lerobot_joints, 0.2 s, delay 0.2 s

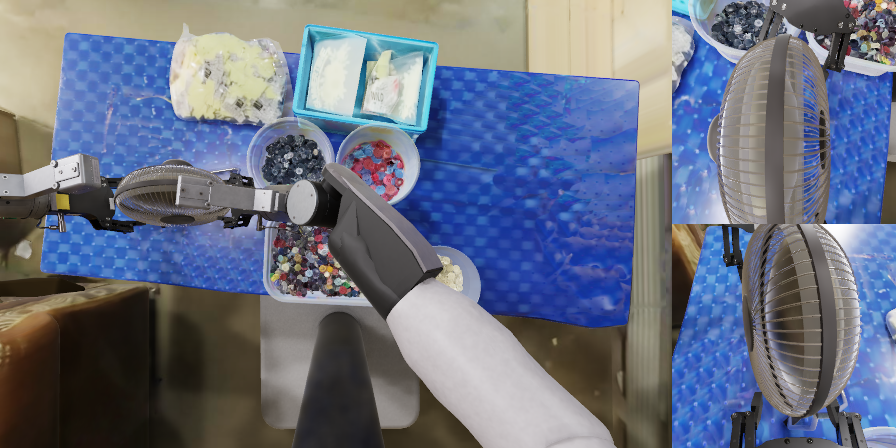R joints 25 -8 -51 -38 -9 6 35, 356 209 108, 8 72 -69, 99 -13 -2, 61. L joints -17 45 28 -51 13 -11 -71, 346 382 115, -1 -40 -91, -98 -18 9, 61. Camera 302 -4 715, 1 1 -100, 0 -100 -1
{"right_j1.pos": 25.4, "right_j2.pos": -8.2, "right_j3.pos": -51.5, "right_j4.pos": -38.3, "right_j5.pos": -8.5, "right_j6.pos": 6.3, "right_j7.pos": 34.8, "right_grip.pos": 86, "left_j1.pos": -17.4, "left_j2.pos": 45.0, "left_j3.pos": 27.6, "left_j4.pos": -50.7, "left_j5.pos": 12.8, "left_j6.pos": -11.5, "left_j7.pos": -70.6, "left_grip.pos": 86}

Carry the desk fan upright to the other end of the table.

{"right_j1.pos": 27.5, "right_j2.pos": -9.3, "right_j3.pos": -55.2, "right_j4.pos": -36.8, "right_j5.pos": -5.4, "right_j6.pos": 6.3, "right_j7.pos": 33.4, "right_grip.pos": 85, "left_j1.pos": -19.9, "left_j2.pos": 46.1, "left_j3.pos": 33.7, "left_j4.pos": -50.8, "left_j5.pos": 8.8, "left_j6.pos": -9.7, "left_j7.pos": -69.7, "left_grip.pos": 85}
